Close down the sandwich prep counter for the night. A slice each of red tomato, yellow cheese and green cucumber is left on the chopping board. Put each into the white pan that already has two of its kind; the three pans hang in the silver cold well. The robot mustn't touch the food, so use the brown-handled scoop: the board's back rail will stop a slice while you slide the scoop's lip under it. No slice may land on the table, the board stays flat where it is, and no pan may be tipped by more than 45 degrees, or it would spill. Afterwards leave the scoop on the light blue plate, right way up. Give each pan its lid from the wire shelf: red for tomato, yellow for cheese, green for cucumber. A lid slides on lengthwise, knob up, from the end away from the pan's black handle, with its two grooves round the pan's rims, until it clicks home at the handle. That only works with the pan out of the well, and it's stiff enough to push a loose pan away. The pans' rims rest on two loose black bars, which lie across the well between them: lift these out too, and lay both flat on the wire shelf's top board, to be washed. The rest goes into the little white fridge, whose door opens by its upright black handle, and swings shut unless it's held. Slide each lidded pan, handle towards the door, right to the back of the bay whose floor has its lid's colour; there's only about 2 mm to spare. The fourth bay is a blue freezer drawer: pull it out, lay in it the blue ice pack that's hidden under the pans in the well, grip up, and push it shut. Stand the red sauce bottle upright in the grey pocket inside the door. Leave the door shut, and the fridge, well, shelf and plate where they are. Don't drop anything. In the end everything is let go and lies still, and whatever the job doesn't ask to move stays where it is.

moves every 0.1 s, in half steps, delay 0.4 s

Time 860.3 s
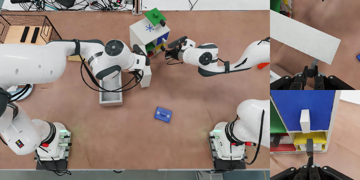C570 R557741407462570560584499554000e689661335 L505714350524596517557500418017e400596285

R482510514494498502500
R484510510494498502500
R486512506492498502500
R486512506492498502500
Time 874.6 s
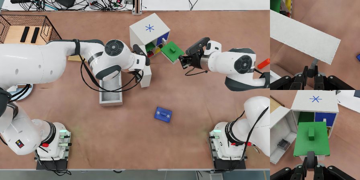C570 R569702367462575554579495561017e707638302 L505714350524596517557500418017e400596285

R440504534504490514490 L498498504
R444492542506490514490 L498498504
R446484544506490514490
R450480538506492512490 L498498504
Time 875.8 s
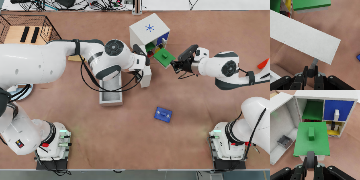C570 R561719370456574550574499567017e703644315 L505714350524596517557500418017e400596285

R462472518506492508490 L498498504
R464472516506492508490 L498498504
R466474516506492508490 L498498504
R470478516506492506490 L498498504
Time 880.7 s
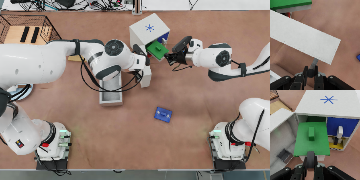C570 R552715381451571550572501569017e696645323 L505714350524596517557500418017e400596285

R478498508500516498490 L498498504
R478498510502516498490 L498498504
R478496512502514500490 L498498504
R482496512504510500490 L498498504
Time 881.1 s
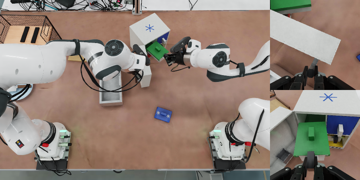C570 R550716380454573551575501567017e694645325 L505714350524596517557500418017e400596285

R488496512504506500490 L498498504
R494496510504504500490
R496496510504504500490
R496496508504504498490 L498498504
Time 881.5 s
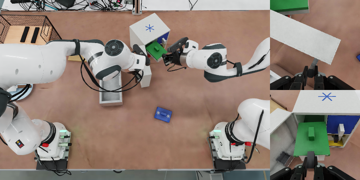C570 R548716380457574553578501562017e691645328 L505714350524596517557500418017e400596285

R496498508504504498490 L498498504
R496498506 L498498504
R496498506
R498498506 L498498504
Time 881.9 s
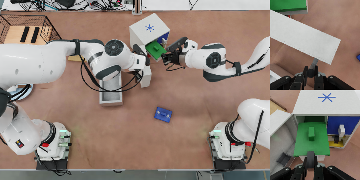C570 R547716381458574553579501561017e690645329 L505714350524596517557500418017e400596285

R500498506
R502498504
R504498502 L498498504
R504498502
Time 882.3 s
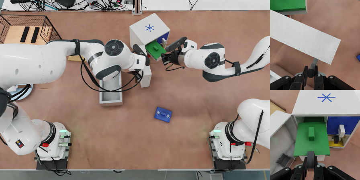C570 R547716381459574554580501560017e689644329 L505714350524596517557500418017e400596285

R504500502 L498498504
L498498504
L498498504
L498498504
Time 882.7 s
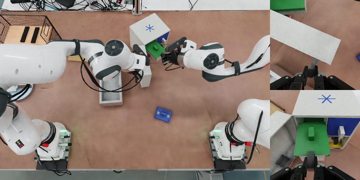C570 R546716381459573555580499560017e688642329 L505714350524596517557500418017e400596285

hold
L498498504
R496502506500504504490 L498498504
R488502510502506504490 L498498504
R482504512502508504490 L498498504
R476508512502510504490 L498498504
R466512528502508502490 L498498504
R458514542502508502490
R450516556
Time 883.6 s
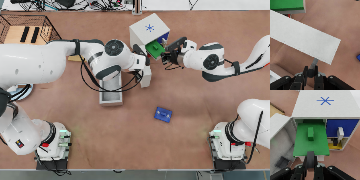C570 R546715382459572556581500559017e687642329 L505714350524596517557500418017e400596285

R448518562 L498498504
R446520566 L498498504
R448520566500500500490 L498498504
R460520548 L498498504
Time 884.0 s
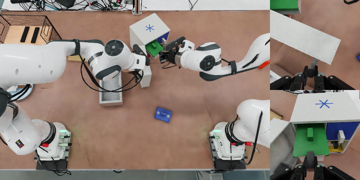C570 R543716385460570559583501556017e684643332 L505714350524596517557500418017e400596285

R464520546
R468522540
R470524540
R476524530
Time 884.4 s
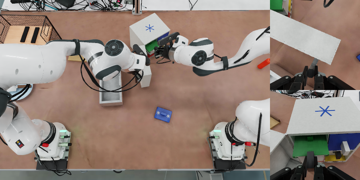C570 R536716394461569561584500554017e677644337 L505714350524596517557500418017e400596285

R480526526
R482526524498494498490
R486526518498494498490
R486526518496494496490
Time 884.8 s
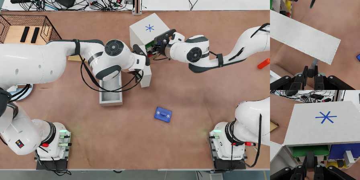C570 R532716400461568562585501553017e673645340 L505714350524596517557500418017e400596285

R486526518496494496490
R486526516496494496490
R486528518496494496490
R486530518496494494490
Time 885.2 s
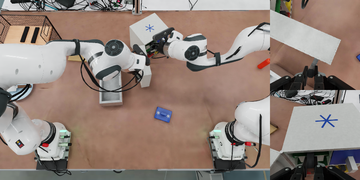C570 R531716403460567563585501553017e671646341 L505714350524596517557500418017e400596285

R486530516496494494490
R490530512496494494490
R492530508496494494490
R494528504496494496490
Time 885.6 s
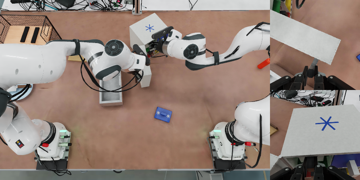C570 R529716404460567563585502553017e669647342 L505714350524596517557500418017e400596285

R494528504496494496490
R494528504496494496490
R494528504496494496490
R496524504496496496490
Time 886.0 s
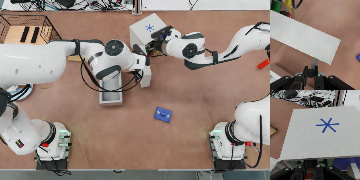C570 R528716406460567563585501553017e668648342 L505714350524596517557500418017e400596285

R496514504
R498510504
R498510504
R498510504
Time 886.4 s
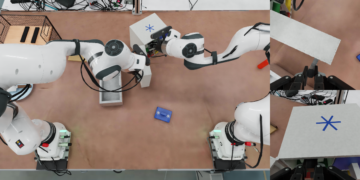C570 R528718406460568562584501554017e669649343 L505714350524596517557500418017e400596285

R498510504
R498510504
R498510504
R498510504
R498510504
R498510504
R498510504
R498510504498500498517
R498510504498500498517
R498510504498500498517
R496508498498500498509
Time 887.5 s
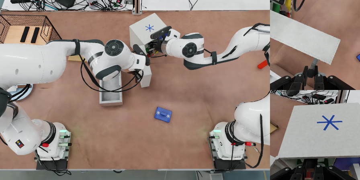C570 R528719406459568561584501555017e669651343 L505714350524596517557500418017e400596285

R492506482
R496502480
R500500482
R502500484
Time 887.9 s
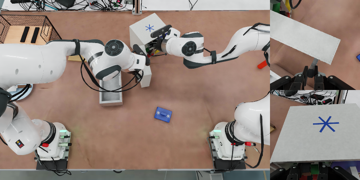C570 R529719409460568561584500554034e668651344 L505714350524596517557500418017e400596285

R504498486
R506498490
R506496494
R520492478
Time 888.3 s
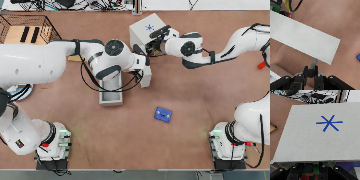C570 R527720408460568561584501555034e668652344 L505714350524596517557500418017e400596285

R534488460
R546486442
R556486434
R562476432
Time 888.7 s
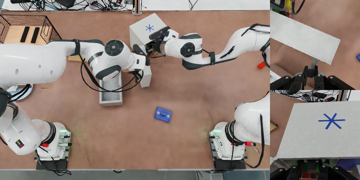C570 R527721406460569560583500555034e668652344 L505714350524596517557500418017e400596285

R562464432
R572468452492504492500
R580478468482506484500
R586498502472504476500
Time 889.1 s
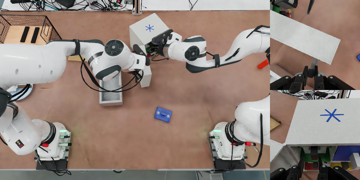C570 R531719398459569559582501557034e673651342 L505714350524596517557500418017e400596285

R582512530468502470500
R578522546464502470500
R570524558462502470500
R558522566462502472500
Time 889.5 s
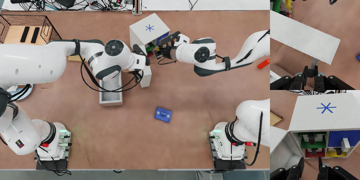C570 R540715390461574555583503556034e681648336 L505714350524596517557500418017e400596285

R548522572464502472500
R522514558476500480500
R492510558486500488500
R474506554492500494500
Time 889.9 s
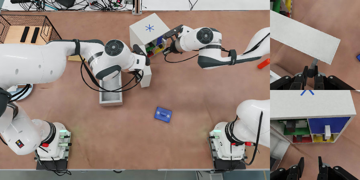C570 R553720394474589538583501555034e683645334 L505714350524596517557500418017e400596285

R470506554494500496500
R476502544
R478500542
R480498536
